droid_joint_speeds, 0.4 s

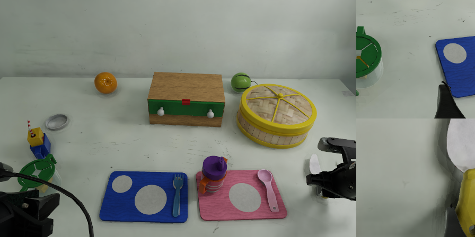R joints -8 94 -37 0 18 1, 300 -339 29, 33 -5 -94, -15 -99 -1, 26. L joints -14 34 -17 -3 25 -1, 208 238 161, 75 -22 -63, -22 -97 7, 34. Camera 12 19 520, 74 -1 -67, -1 -100 1

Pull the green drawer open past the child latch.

[0.16, -0.78, -0.08, -0.19, 0.25, -0.02, 0.86, -0.15, 1.33, -0.36, 0.25, -1.08, -1.21, 0.64]
